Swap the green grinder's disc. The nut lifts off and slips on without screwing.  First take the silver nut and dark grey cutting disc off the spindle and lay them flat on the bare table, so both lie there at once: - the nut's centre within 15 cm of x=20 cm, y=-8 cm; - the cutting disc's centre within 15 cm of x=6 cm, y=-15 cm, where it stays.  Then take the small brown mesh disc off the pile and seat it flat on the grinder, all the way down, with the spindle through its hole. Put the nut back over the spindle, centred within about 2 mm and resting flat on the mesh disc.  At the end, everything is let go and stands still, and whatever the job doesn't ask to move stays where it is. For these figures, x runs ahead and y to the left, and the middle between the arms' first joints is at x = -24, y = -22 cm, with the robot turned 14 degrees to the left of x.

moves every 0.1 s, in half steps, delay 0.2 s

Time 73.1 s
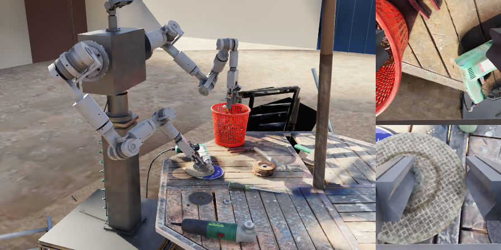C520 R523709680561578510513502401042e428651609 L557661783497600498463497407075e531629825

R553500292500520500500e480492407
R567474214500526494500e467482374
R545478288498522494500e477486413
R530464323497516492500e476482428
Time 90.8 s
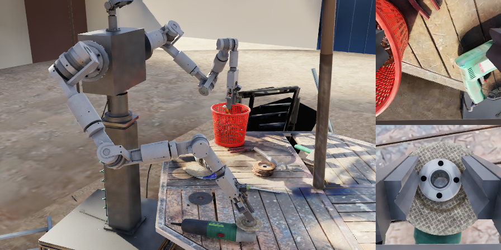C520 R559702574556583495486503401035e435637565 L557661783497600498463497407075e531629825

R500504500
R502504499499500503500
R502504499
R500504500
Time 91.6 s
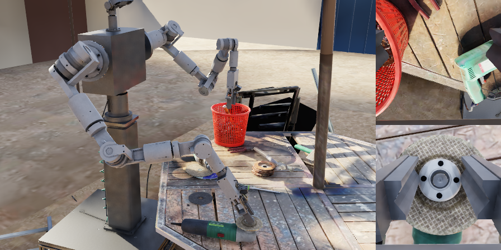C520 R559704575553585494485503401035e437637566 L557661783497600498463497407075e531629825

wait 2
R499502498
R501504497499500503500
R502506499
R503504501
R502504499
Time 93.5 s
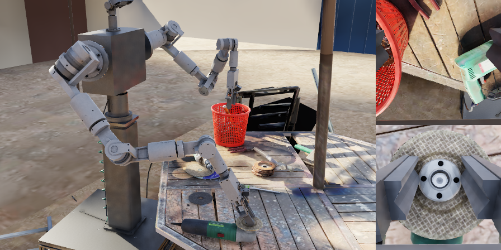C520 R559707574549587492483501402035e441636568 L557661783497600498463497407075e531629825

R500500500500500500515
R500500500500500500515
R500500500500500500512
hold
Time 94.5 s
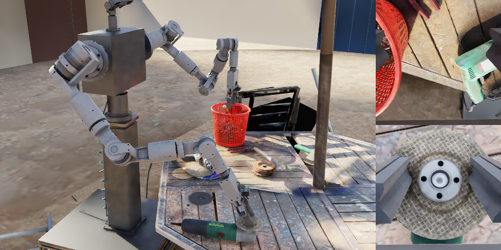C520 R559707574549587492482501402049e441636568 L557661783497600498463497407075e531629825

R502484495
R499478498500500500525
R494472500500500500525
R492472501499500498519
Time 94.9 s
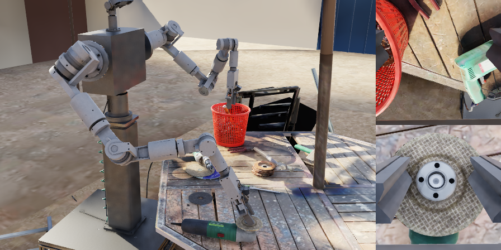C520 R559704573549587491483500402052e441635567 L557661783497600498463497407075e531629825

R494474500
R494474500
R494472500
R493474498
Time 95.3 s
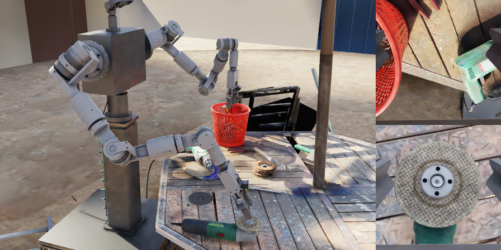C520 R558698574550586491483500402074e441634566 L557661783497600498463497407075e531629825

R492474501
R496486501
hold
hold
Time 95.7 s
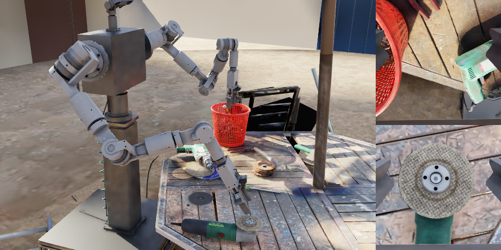C520 R556693574550586491483500402074e441634564 L557661783497600498463497407075e531629825

hold
hold
hold
hold
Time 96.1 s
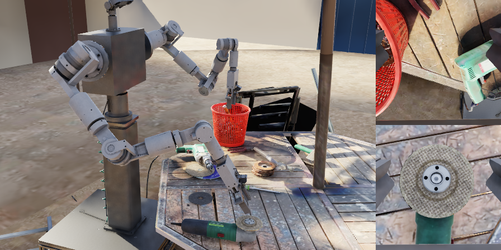C520 R556693574550586491483500402074e441634564 L557661783497600498463497407075e531629825

hold
hold
hold
hold
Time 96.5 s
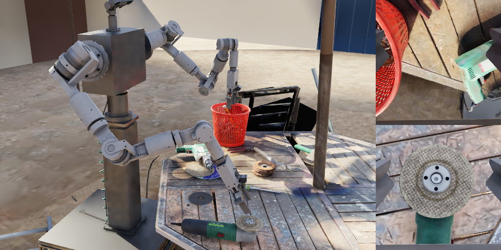C520 R556693574550586491483500402074e441634564 L557661783497600498463497407075e531629825

hold
hold
hold
hold
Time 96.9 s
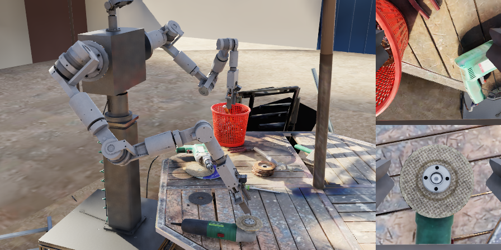C520 R556693574550586491483500402074e441634564 L557661783497600498463497407075e531629825

done
